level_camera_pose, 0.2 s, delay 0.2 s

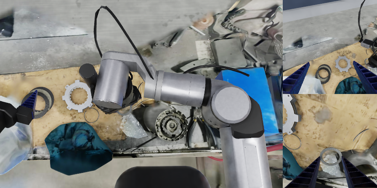R -58 888 202, -1 100 5, 91 -1 41, 53. L -308 652 196, 22 56 80, 97 -1 -26, 103. Camera 944, 0 96 27, 100 0 0
R485722300499600505591499541053 L423663299522556580597499474103

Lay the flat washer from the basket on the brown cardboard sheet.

R474728305499600508593498537047
